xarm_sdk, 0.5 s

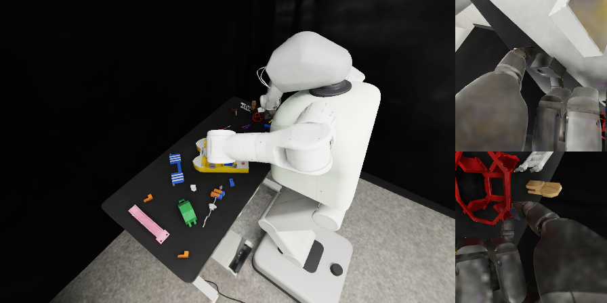R 409 -464 66, 75 -14 -65, 66 33 68, 0, tips -37 -91 189, -38 -98 191, -24 -79 96, -4 -83 91, 16 -88 80. L 293 -97 45, -43 -25 -87, 50 -87 0, 33, tips -45 73 198, -44 114 197, -25 76 100, -5 79 94, 14 83 85. Camera -22 656 935, 36 -57 -74, -84 -54 0
right.set_servo_cartesian([409.0, -463.9, 66.2, 133.8, 19.8, 97.2])
right.set_gripper_position(0)
right.move_thumb(-36.9, -91.2, 189.5)
right.move_index(-38.4, -97.6, 190.7)
right.move_middle(-23.9, -78.6, 96.1)
right.move_ring(-4.3, -82.6, 90.6)
right.move_little(16.4, -88.2, 79.7)
left.set_servo_cartesian([293.0, -97.3, 45.4, 179.9, 30.0, 29.9])
left.set_gripper_position(291)
left.move_thumb(-45.5, 73.5, 197.6)
left.move_index(-44.3, 114.1, 197.1)
left.move_middle(-24.9, 76.5, 99.5)
left.move_ring(-4.8, 78.7, 94.1)
left.move_little(14.1, 82.5, 84.6)

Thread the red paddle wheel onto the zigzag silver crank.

right.set_servo_cartesian([408.8, -464.2, 60.8, 133.8, 19.3, 97.2])
right.move_index(-38.2, -96.9, 190.3)
right.move_ring(-4.3, -82.5, 90.7)
right.move_little(16.3, -88.2, 79.6)
left.set_servo_cartesian([293.2, -97.2, 45.5, 179.9, 30.1, 29.9])
left.set_gripper_position(313)
left.move_thumb(-45.2, 74.3, 197.3)
left.move_index(-44.2, 113.9, 197.1)
